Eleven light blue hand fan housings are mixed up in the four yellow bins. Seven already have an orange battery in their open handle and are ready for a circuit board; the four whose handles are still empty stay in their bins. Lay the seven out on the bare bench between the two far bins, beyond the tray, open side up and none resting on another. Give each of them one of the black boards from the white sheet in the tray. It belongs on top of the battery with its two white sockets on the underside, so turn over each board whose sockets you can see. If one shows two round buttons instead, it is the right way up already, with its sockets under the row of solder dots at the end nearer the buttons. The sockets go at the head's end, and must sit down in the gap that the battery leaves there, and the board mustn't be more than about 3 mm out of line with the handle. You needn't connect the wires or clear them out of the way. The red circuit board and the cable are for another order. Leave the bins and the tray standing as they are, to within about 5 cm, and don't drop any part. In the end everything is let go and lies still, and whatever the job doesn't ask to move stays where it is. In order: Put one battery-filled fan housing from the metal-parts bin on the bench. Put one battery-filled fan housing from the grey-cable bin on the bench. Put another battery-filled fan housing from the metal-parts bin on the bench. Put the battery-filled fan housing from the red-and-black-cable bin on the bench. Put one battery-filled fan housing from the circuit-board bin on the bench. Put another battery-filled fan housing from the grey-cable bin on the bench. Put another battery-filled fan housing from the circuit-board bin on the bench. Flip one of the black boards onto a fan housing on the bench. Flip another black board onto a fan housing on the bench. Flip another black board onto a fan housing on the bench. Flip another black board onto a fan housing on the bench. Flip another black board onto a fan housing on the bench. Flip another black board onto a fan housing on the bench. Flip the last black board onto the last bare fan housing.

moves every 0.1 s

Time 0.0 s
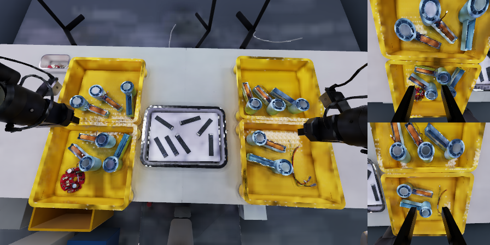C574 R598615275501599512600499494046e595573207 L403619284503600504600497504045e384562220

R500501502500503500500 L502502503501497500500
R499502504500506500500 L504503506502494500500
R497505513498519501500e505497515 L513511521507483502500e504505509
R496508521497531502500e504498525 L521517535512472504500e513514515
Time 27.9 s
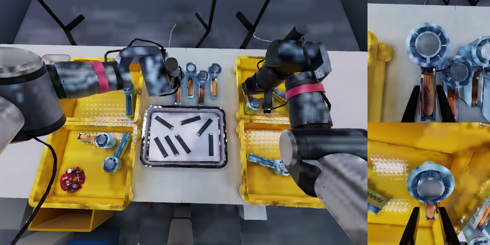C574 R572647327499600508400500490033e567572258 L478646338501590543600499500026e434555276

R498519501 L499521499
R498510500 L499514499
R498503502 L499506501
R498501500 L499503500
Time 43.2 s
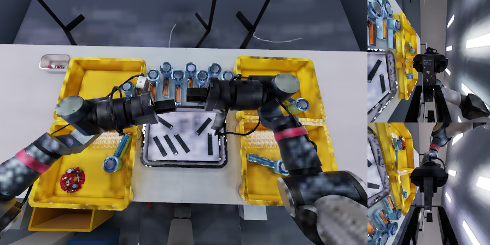C574 R501598299400502500498400498029e570583236 L492599292598505519505400500019e398574229

R520513497517499489500 L482524512501499524490
R511519495527498483500 L482535519501498537490
R508524493533494479500 L485534519502500538490
R506516495520495486500 L489522513503501526490e489463539
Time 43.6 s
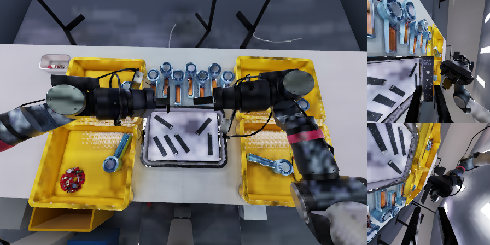C574 R506605297403525501476411461029e576582233 L485612299585549522550413501019e388558243

R505516495521493485500 L492519508502502521490e500476529
R504513496516495488500 L489521512502499522490
R505516494520491486500 L486525517504501529490
R504514496515492489500 L488521514503501525490
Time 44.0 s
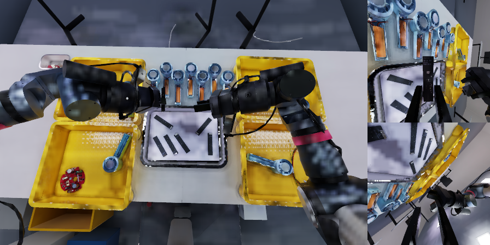C574 R508612295410544501466432435029e579581232 L480622305562575524578437499019e392552255

R505516495519489485500 L488525520503499530490
R508525494530481477500 L480537523503499540490
R508527492532476475500 L483536526504500542490
R508528492528472475500 L487527519503500531490e548517522
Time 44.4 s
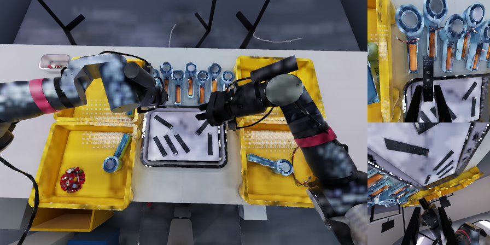C574 R511622293429571500475475406029e582579234 L472637313513595528599486499019e407556266

R509527491526470474500 L494517513502500520490e535513511
R509527492523467475500 L495509507501499510490
R508527491520464475500 L500501503
R509527493517463474500 L498500501
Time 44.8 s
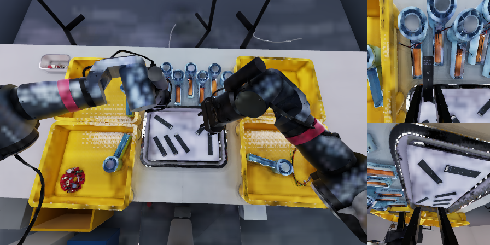C574 R515634290461592500523510403029e582575241 L471640316501596529600499499019e415559269

R509527492513462474500
R509525493509464476500
R507522493505466478500e476500518
R504515496502476485500e480502512
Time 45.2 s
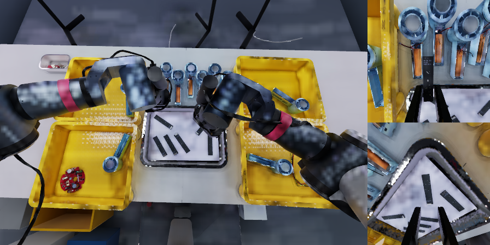C574 R519644287494600500570504428029e576574250 L471640316501596530600499499019e415559269

R501510497500486491500
R502505499500494495500
hold
hold
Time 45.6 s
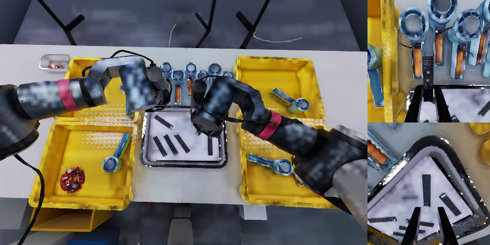C574 R519646286500600500576500435029e573574252 L471640316501596530600499499019e415559269

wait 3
L498502503
L496504505
L492510511
L488515516
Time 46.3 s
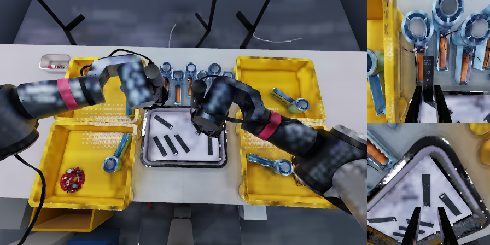C574 R519646286500600500576500435029e573574252 L467643320501595530600500499019e415560269

L487514515
L490512512
L495508507
L499504503
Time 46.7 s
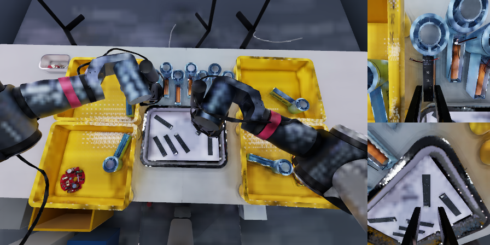C574 R519646286500600500576500435029e573574252 L463647324500595530600500499019e416560269

L502502501
L502501500
L502500500
L503500500
L503500499
L502500499
L502500500
L502500500
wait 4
R499504502 L502501500
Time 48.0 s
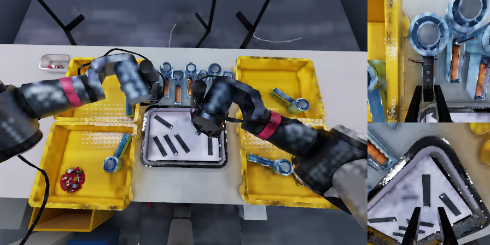C574 R519646286500600500576500435029e572574252 L464648324500595530600500499019e416560269

R497508504 L502502501
R497515503 L501502501
R498521502
R499517500
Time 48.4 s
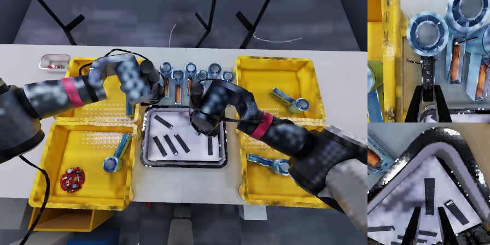C574 R518652288500600500576500434029e570575252 L464648325501596530600500499019e417561269

R500511498
R500506499 L501500500501500500514
R500504499 L501500500501500500510
R499502499500499500471 L501501499500500500506
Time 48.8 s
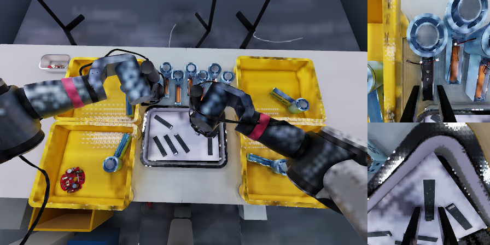C574 R518655288500600500576500434024e569576252 L464648325501595530600500499028e417561269

R500501499500499500471 L500501499
R501501499500499500482
R501501499500500500483
R501501499500500500483
L499497499
L499493498
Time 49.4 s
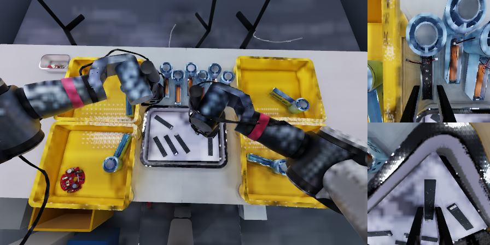C574 R518655288500600500576500435019e569576252 L464647324501595530600500499028e416560268

R501501499 L501485496500500498500
R501500499 L503477494500500496500
R500492499500501501490 L510471486499500484500
R500484499 L516468478497500472500
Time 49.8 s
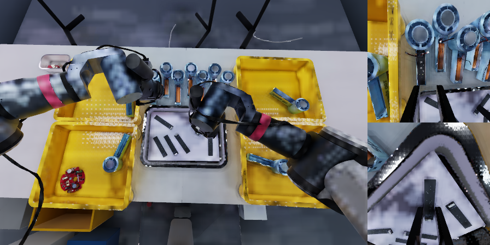C574 R518653287500600500576500435019e570576251 L468637319518594528598482499028e407557265

R496480502499511507490 L519461471497501462500
R493479504499520513490 L525455467497501455500
R492475506496530519490 L522459466496502458500e465498459
R495484504496520513490 L511474480498500474500e482505471
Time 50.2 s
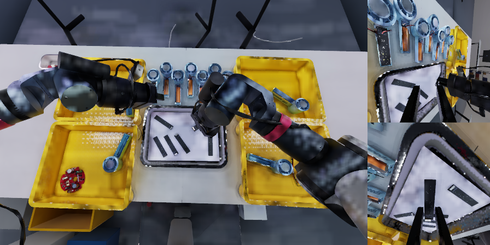C574 R515644289481598500552510415019e576576247 L478621306568570522572431498028e390554251

R495483506496522514490e506508480 L511478482497500477500
R494487503496517511490e502508484 L512477485499501478500
R493483504492522515490 L514472480497500471500
R492486502493517512490 L511477485498500477500
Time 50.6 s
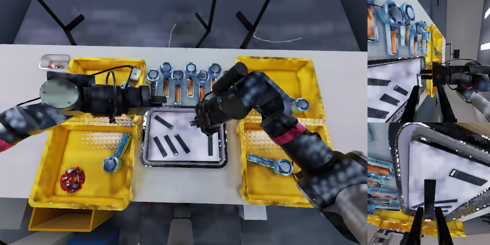C574 R512638290463593500524509403019e577579240 L484610299589542519543410499028e389562238

R493482505491521515490 L513472480497500471500e520539460
R486473506483531523490 L516466478499502467500
R488469508479534525490 L514473479498501470500
R487469507475532525490 L507484491500500484500
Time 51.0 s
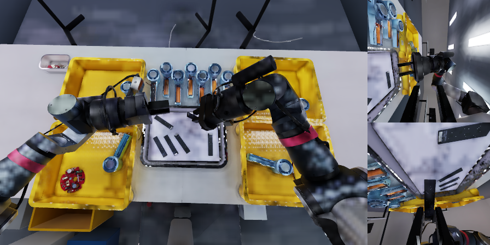C574 R507626292435576500481484403019e576581235 L490599290599504516504400500028e398575226

R487470508472530526490 L503494496499500494500
R488470508469526526490 L500497500
R488469507467523526490e481508496
R488468508465519526490e481506501
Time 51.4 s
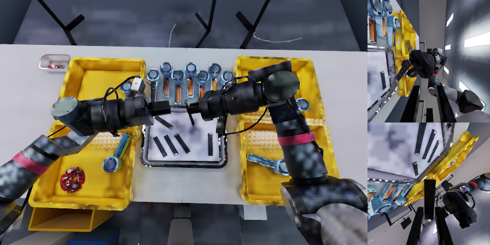C574 R501613295411545500466432435019e570584232 L490598290599501516501400500028e399577225

R488469508463516526490
R488469509463512525490
R488469507464508525490
R491476506472505519490
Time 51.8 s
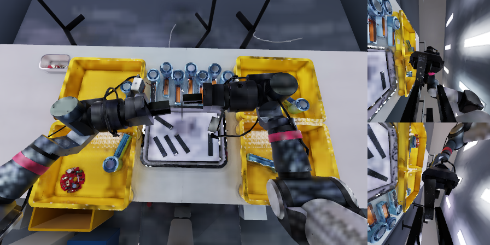C574 R497601298401510500490402485019e564585234 L490597290599500516500400500028e399577225

R493482505479502514490e500498506
R496489503489501508490e507497505
R500498501496500502490
hold
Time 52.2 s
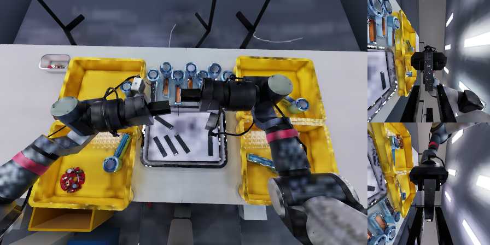C574 R495598299400500501500400500019e564585235 L490597290599500516500400500028e399577225

hold
hold
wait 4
L501499501500499500500
L503498502499498500500
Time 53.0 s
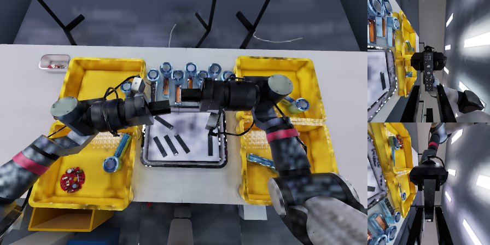C574 R495598299400500501500400500019e564585235 L490597290599500517500400501028e399577225

L509499503
L513500503
Re509497502 L513499502
Re510497502 L510500502
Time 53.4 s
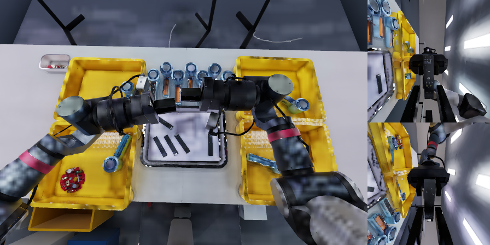C574 R496597299400499501501400501019e566585236 L494597291598500518500400501028e401578226

L506501501
L503500500
L501501500500499500473
L501501500500499500473
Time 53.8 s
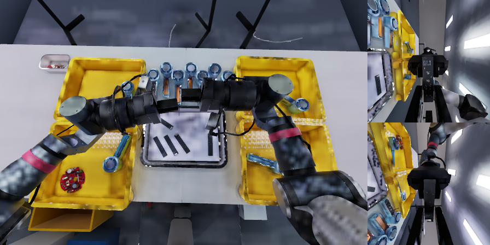C574 R496597299400500501500400501019e567584236 L495597292598500518500400501019e402578226

L501500499500500500483
L501500499500500500483
L501500499500500500483
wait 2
R499500500500500500514
R499500500500500500512
R500500500500500500508
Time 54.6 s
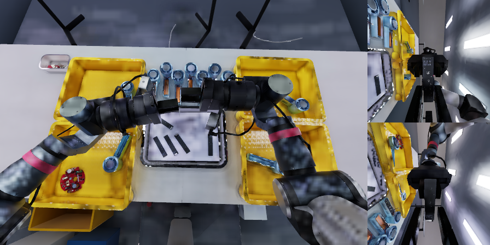C574 R495598299400500501500400501029e567584236 L496597292598500519500400501019e402578226

hold
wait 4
R505500500 L497500500
R511500500 L494500499
R521502500503500498500 L490505503500500505490
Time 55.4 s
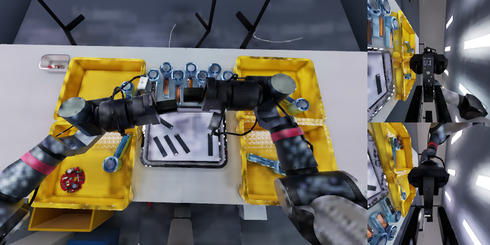C574 R498597299400500500500400499029e568584235 L494598291598502518501400502019e400577227

R527504499506500497500 L488509507500499510490
R522511496517499491500 L490522518501498525490
R513517493528498485500 L493534527502499537490
R510520490535495482500 L497532526503501536490
